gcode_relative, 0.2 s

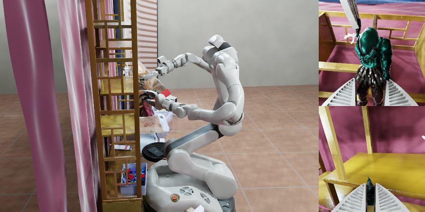R 439 -281 657, 87 37 -31, 36 -93 -11, 14. L 444 -69 588, 63 -78 5, -2 -8 -100, 52. Camera 539 1724 1172, -10 -93 -34, -99 10 0

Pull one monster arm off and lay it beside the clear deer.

T1 G91 G1 X13.6 Y-25.2 Z-0.8 A-2.3 B-0.2 C-2.1 S0.0
T2 G91 G1 X0.0 Y0.0 Z0.0 A0.0 B0.0 C0.0 S10.3
